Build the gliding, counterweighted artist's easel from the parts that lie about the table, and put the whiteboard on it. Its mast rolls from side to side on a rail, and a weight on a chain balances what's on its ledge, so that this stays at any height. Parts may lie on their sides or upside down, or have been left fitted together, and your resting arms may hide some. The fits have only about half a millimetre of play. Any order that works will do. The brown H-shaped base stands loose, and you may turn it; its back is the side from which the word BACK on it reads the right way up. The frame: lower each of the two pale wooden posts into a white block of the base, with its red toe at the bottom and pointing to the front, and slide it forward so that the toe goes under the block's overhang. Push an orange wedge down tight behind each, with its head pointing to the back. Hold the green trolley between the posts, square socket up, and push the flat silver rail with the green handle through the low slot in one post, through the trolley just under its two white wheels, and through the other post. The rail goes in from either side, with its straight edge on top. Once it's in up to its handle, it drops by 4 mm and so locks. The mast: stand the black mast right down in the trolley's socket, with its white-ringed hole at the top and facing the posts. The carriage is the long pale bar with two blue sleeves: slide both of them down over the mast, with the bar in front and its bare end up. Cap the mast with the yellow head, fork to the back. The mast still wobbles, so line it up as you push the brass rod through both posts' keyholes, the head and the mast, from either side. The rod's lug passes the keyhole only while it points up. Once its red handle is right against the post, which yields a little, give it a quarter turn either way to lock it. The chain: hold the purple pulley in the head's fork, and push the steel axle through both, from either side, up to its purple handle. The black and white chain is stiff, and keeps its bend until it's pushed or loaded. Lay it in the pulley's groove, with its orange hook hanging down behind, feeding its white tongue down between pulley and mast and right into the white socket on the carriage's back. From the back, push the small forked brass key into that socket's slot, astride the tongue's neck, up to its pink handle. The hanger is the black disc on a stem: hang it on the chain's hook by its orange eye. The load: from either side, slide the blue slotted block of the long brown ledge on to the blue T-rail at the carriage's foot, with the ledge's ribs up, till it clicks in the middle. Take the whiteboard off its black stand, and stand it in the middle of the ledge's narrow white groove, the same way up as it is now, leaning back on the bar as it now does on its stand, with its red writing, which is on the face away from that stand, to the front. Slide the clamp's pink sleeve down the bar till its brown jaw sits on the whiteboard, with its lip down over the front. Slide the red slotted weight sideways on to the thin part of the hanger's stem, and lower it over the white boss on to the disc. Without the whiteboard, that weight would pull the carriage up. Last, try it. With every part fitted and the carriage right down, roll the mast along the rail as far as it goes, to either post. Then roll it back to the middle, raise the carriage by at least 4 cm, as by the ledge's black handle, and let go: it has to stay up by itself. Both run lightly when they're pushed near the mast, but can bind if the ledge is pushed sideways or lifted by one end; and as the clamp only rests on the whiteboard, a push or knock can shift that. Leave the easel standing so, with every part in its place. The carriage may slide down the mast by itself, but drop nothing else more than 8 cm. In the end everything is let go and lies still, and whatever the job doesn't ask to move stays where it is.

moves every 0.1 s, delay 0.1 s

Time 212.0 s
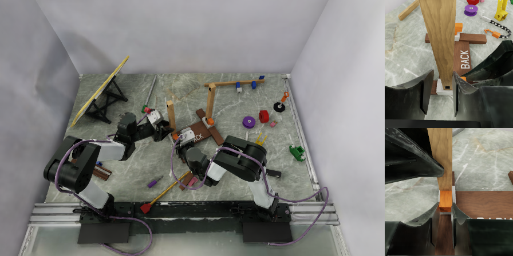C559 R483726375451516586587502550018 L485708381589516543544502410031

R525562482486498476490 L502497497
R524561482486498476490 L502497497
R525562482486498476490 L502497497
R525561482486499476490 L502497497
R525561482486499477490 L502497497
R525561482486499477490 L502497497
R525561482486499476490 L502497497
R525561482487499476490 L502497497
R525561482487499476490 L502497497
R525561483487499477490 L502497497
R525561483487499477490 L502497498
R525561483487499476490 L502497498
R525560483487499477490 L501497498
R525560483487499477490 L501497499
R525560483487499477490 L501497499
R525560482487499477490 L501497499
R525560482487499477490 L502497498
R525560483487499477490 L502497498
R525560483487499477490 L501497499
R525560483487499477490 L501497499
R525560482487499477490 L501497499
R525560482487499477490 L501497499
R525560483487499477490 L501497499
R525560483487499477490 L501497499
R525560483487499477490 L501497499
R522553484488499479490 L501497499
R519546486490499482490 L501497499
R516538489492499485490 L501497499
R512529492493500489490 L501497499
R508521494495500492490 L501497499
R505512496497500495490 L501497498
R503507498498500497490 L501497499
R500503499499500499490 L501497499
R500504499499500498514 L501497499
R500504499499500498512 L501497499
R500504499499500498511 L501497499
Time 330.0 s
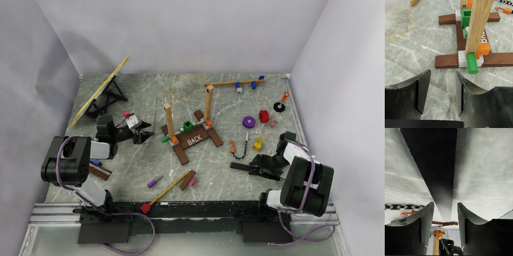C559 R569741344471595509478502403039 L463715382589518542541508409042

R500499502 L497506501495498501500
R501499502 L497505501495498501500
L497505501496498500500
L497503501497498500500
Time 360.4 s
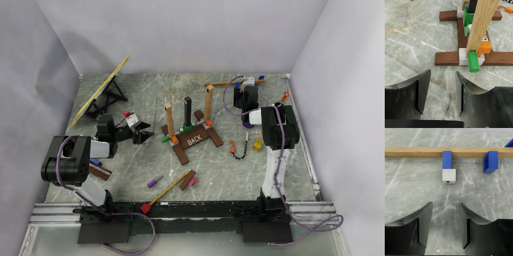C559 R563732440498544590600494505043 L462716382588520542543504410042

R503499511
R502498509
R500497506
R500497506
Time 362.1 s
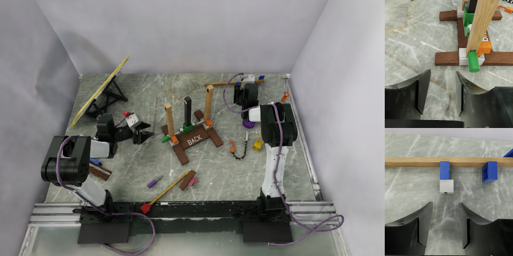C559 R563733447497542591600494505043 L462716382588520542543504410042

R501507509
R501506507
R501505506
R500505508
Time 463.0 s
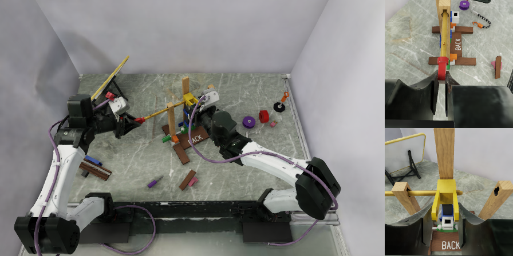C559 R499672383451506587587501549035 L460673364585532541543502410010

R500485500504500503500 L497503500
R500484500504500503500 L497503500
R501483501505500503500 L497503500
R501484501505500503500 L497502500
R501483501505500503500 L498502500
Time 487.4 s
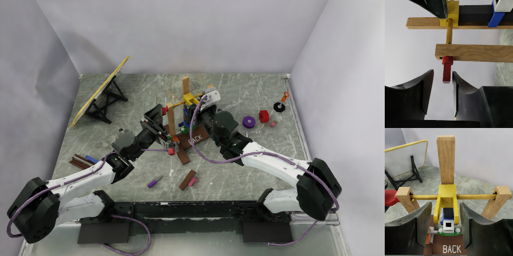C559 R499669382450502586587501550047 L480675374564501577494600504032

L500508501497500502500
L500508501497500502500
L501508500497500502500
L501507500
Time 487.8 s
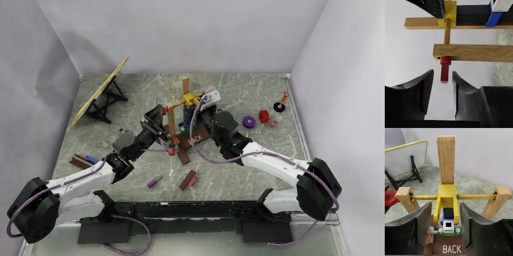C559 R499669382450502586587501550047 L480676374564501577494600503032

L500506500
L500506501
L500505501
L500505500
L500505501
L500505501
L499505501
L500505500
R500487500 L491505490
R500474500 L483506480
R507461500499502499500 L476511471495501500500
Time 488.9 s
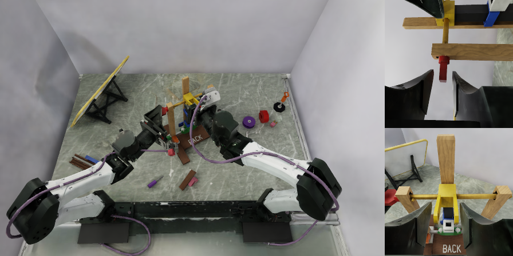C559 R499670382450505586587501550047 L478676372564502577494600503032

R515445500500503500500 L476517470491501499500
R518448499500503501500 L482523477488501500500
R532466498497506499500 L492533486483502500500
R541487499494508497500 L499540492479502501500
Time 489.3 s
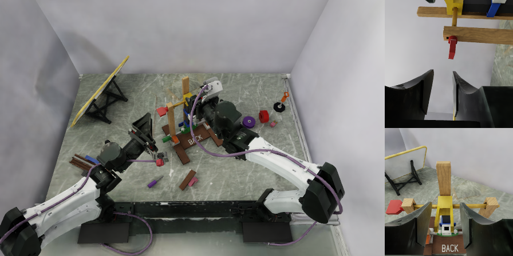C559 R502657383452504588588501548047 L470674363564499577500600502032

R548502498490509495500 L503542494477503500500
R536500498493507497500 L503535495481503500500
R535501495493506498535 L504531493482503499506
R534502493493506499535 L504528492482502497506
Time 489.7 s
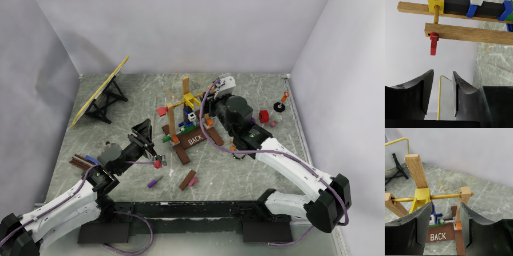C559 R516661384462516591592499539069 L470683362565511575502599484035

R543506493492508499525 L504529491480502496505
R532502493494506500500 L504524492484502497500
R530510494493506500500 L503523492483502497500
R529520495491506499500 L503522491482502497500
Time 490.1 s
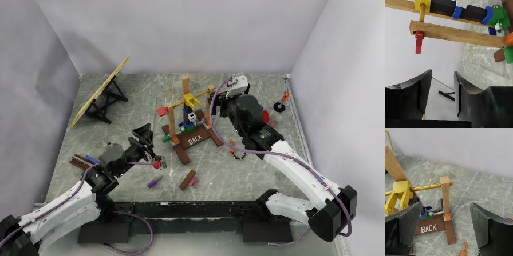C559 R526661384470521593595499531082 L470687360566518573506596472037

R536528497489508498500 L504524489480502496500
R528521496491506499500 L504518491484501497500
R524522498492505500500 L504515491485501496500
R522524500492505500500 L504513490484501496500
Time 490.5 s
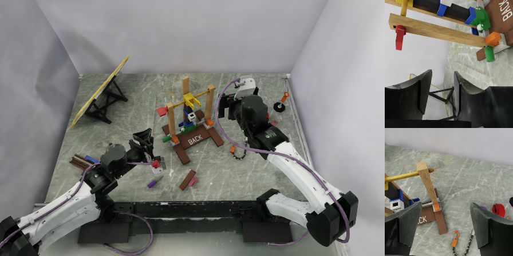C559 R535669385479531593597498523082 L470694358566526570509590458037

R528532503491507500500 L503514489482500495500
R520524501493505501500 L504509491486501496500
R517525503494505501500 L504508490486500495500
R516528506494505502500 L504508488485500495500
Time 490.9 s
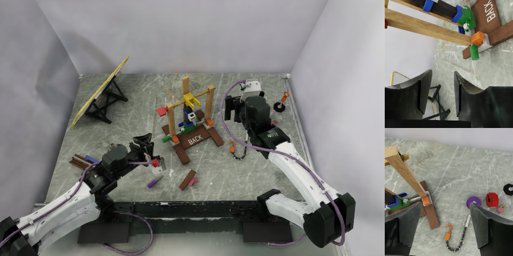C559 R543678386487538591599498515082 L470698356566533567513583446037

R521535509493507501500 L504509487483499494500
R516526509495505502500 L504505490486500496500
R513522510497505503500 L503506489485499496500
R513520512499504504500 L503507487484499496500
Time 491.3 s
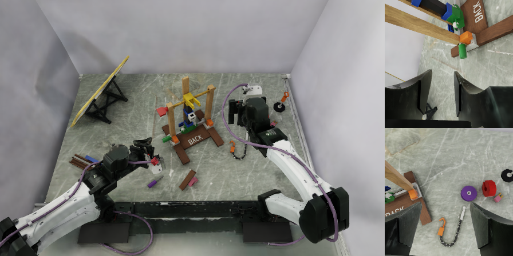C559 R550691388494548587600497508082 L470702353566540563518574435037

R517527514499506504500 L502509485482498495500
R513521511499504503500 L502507488486499496500
R512520510500504503500 L502507487485499496500
R512518511501504504500 L502507486485498496500
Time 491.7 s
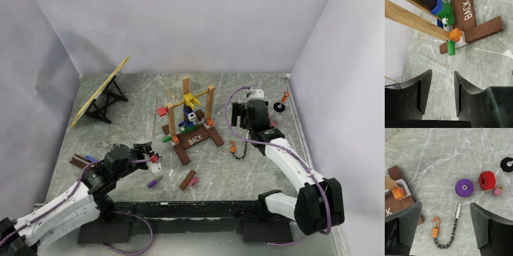C559 R555700389499553585600497503082 L469705351566545560522565427037

R517526512500506504500 L501507484482498496500
R513520510500505503500 L502504487486498496500
R513521509500504503500 L501504486486498497500
R513519509502504504500 L500506485485497497500
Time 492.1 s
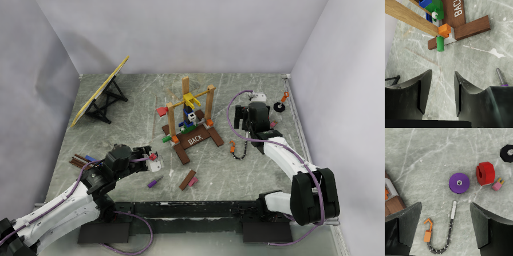C559 R561710391504558581600497497082 L469708348566550556527554420037

R519527509501506504500 L500507483483496496500
R513521507501505504500 L501504486486498497500
R511521508501504504500 L500505484484497497500
R510519511503503504500 L499506481482496497500
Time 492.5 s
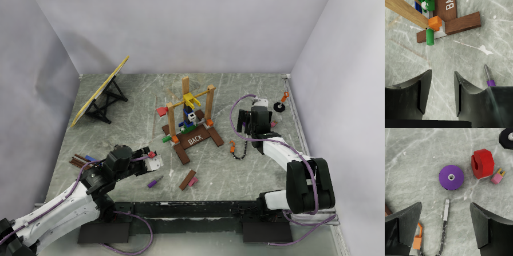C559 R566721391508562578600498491082 L468711345565556552532542415037

R511520511503503504500 L499505482482495497500
R507523511503502503500 L497508478479493497500
R501518514505501503500 L496511474477492497500
R498506515507500503500 L494512470474491497500
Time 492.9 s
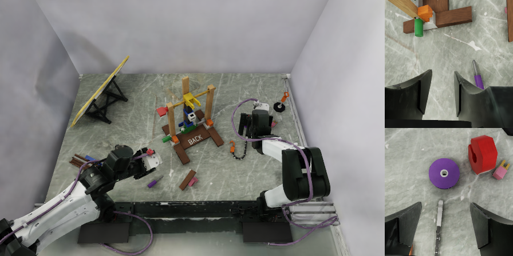C559 R570731392510565576599498488082 L467714341563562547540526412037

R498498513507500502500 L493514468472489497500
R498490511507500502500 L492513467472488498500
R499489510506500502500 L491513467472487498500
R499491507505500502500 L494508474479491499500
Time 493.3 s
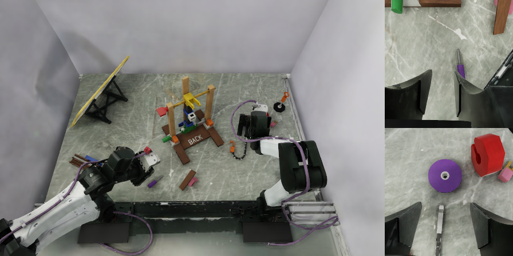C559 R569732394510563577599499488082 L464720334560570539551504414037

R499492506504500502500 L494508477481492499500
R499492506504500502500 L495508479484493500500
R499493506504500502500 L495508480485493500500
R499493506504500502500 L496506484488495501500
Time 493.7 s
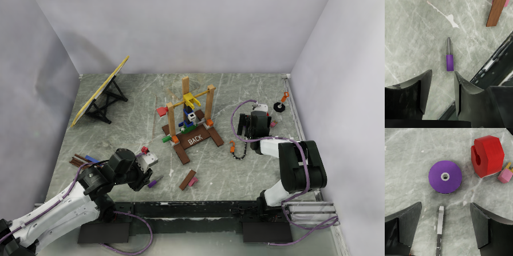C559 R569732394510563577599499488082 L462722329558574534558491419037

R499493506504500502500 L497509487491497501500
R499493506504500502500 L498511490493499501500
R499493505503500502500 L498513491494500502500
R499494505503500502500 L498515491495501502500
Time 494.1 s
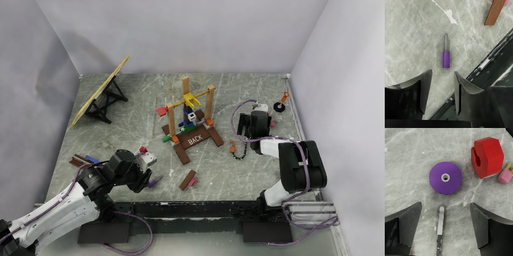C559 R569732394510562578599500488082 L462724328557575532561487422037

R499495504 L499513493496501501500
R500495504 L500513494496501501500
R500495504 L501509495
R500495504 L502505496
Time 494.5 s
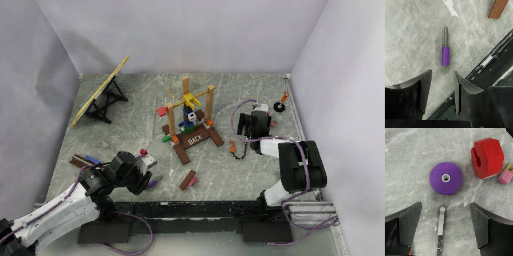C559 R569732394510562578599500488082 L461728327556577531562485423037

R500495504 L502503497
R500495504 L502503497
R500495503 L502503497
R499496503 L502503496
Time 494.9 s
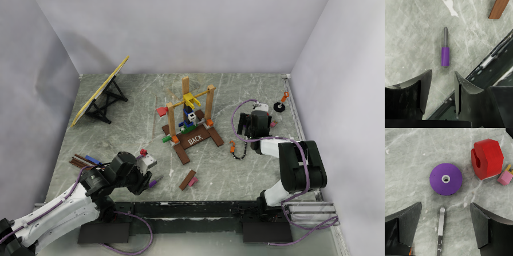C559 R569731395509561579599501488082 L461728327556577531562485423037

R499497502 L501503496
R499497502 L501503496
R499497501 L501504496
R499497501 L501504496
R499498501 L501504496
R499497501 L501503496
R499497501 L501503496
R499497501 L501503496
R499498501 L501503497
R500497501 L501503497
R500498501 L500503497
R499498501 L500503497
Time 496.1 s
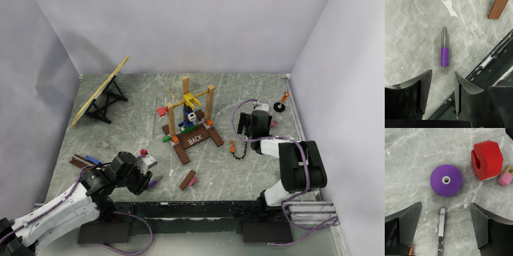C559 R569731395509561579599501488082 L461728327556577530562485423037

R500498501 L500503497
R500497501 L500502497
R500497501 L500502497
R500498501 L500502497
R500498501 L500502497
R500497501 L500502497
R500497501 L500502498
R500497501 L500502498
R500497501 L500502498
R500498501
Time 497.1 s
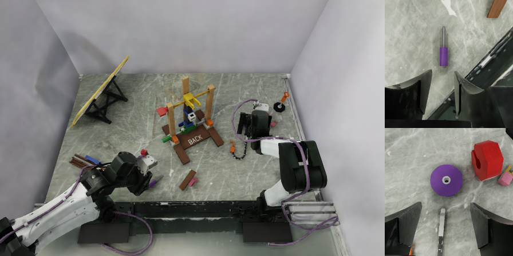C559 R569731395509561579599501488082 L462728326557577529562484423037

R500498501
R500497501
R500497501
R501501507 L502506501
R502505514 L504511503501499500500
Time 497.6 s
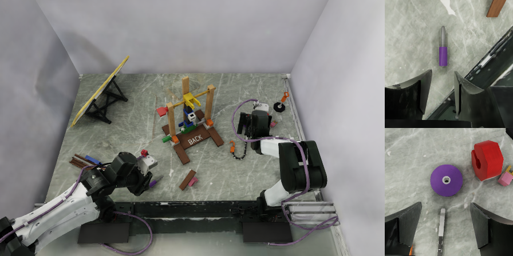C559 R569731395509561579599502488082 L462729326557577529561484423037

R503509520 L506516505
R503510524 L508515507502498498500
R502502521 L507508510503497498500
R501498520504499499500 L508504511504497498500
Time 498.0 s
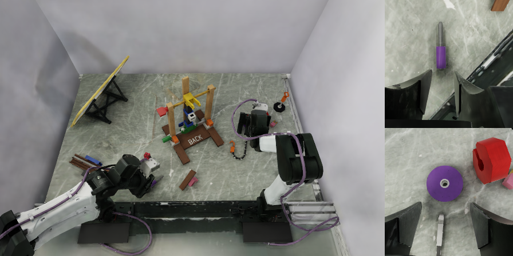C559 R570736398509563577599502487082 L463735325556579526561483423037

R501497519504499499500 L508502511504498498500
R501498516503499499500 L506501509504498498500
R502500514 L504502508503498499500
R502499514 L504502508503498498500
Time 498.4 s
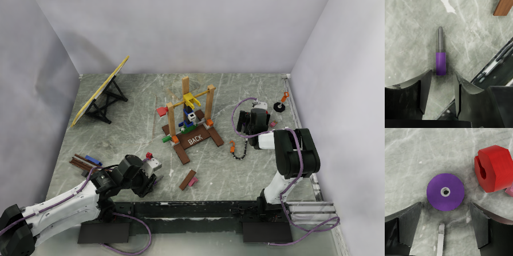C559 R570737401509562578599502487082 L464737326556578527561483423037

R501499514 L503502507503498499500
R501500515 L503503507503498499500
R501501514 L503504507502498499500
R502502513 L504503508502498499500
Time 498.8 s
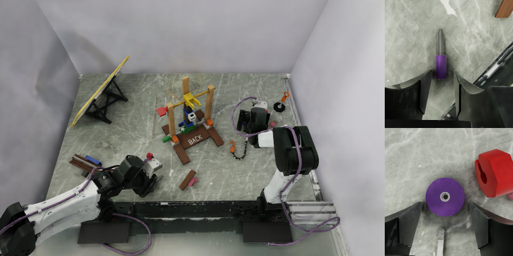C559 R571737404509560579599503486082 L465738327557577528561483422037

R502502510 L503502507
R501502507 L500502504
R501502504 L498502503
R501502504 L497502502
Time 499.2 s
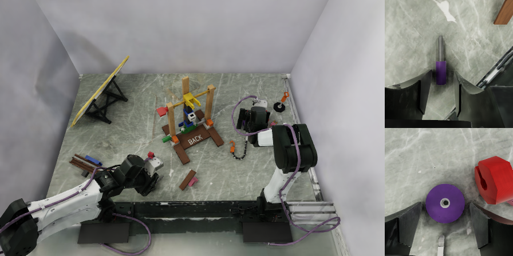C559 R571737405509560580599503486082 L467738328558576529561483422037

R500502504 L497502502
R501502504 L496502501
R500502504 L496502501
R500502504 L496502501
R500502504 L496503501
R501502504 L496503501
R501502504 L496503501
R501502503 L496503501
R501502501 L496502501
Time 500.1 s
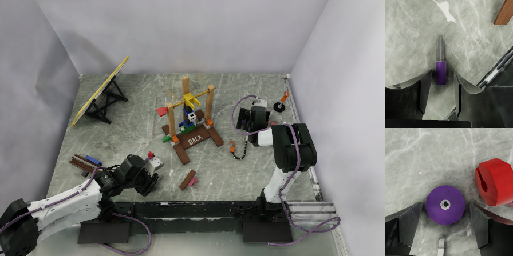C559 R571737406509559580599503487082 L467738328558576529561483422037

R500502501 L496502501
L496503501
L496503501
L496503501
L496503501
L496502501
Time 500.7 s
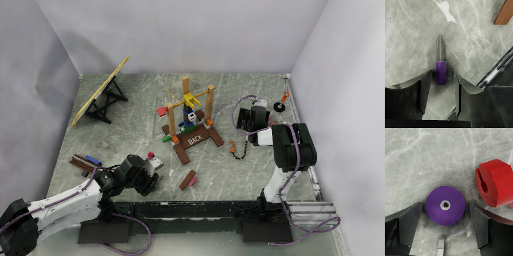C559 R571737406509559580599502487082 L467738328558576529561483422037

L496502501
L496503501
L496503501
L496503501
L496503501
L496502501
L496502501
L496503501
L496503501
L496503501
L496502501
L496502501
L496502501
L496503501
L496503501
L496503501
L497502501
L497502501
L497502501
L497502501
L497502501
L497502500
L497502500
R500501499499500500460 L497502500500499501462
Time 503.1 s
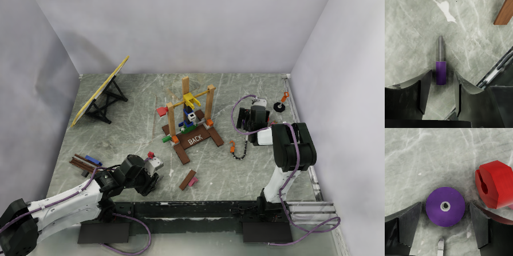C559 R571738406509560580599501487082 L467738328558576529561483423037

R500501499499500500460 L497503500500499502462
R500501499499500500460 L498502500500499501476
R501501499500500500460 L498501500500499501484
R500501499500500500460 L499501500500500501484
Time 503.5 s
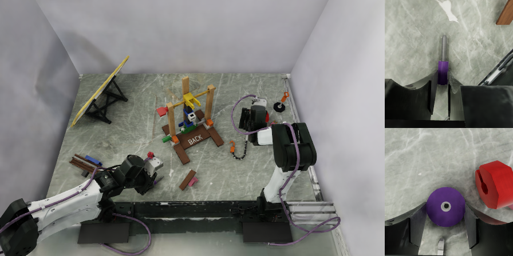C559 R571738406509560580599501487060 L466738329557576530562484423016

R500501499500500500460 L498501500500500501484
L498501499
hold
L498501500
L498502499
L498502499
L498501500
L498501499
L498501499
L498501500
L498502499
L498502499
L498501500
L498501500
L498501499
L498501500
L498501500
L498502499
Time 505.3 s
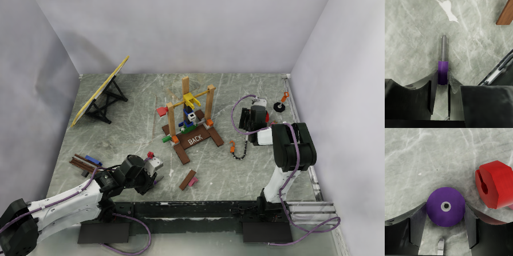C559 R571738406509560580599501487060 L466738329557576530562484423016

L498501500
L498501500
L498501500
L498501500
L498501500
L498501500
L498501500
L498501500
R500488499 L498489499
R500475499 L498476499
R494456498500499504490 L498458502503501502490
R488439500502499508490 L502441509507503502490
R477429507507498515490 L505439518514505504490
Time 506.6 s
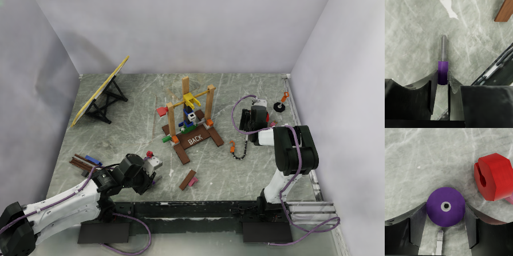C559 R570735402508565576599502488060 L466731329556577531562485423016

R467428512511497522490 L504448522519507507490
R461437508511497526490 L502458525522509510490
R456445503509495529490 L503460529524509511490
R453443501508495530490 L505457533526508511490
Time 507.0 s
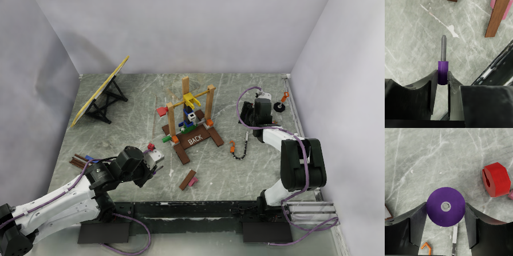C559 R561721401492562578596525490060 L467717335553574541556506417016

R453438501509495531490 L509453534528508510490
R453433500509494531490 L510450534529507510490
R453431498509494531490 L511446535529507509490
R454431494507493531490 L513442536530506508490
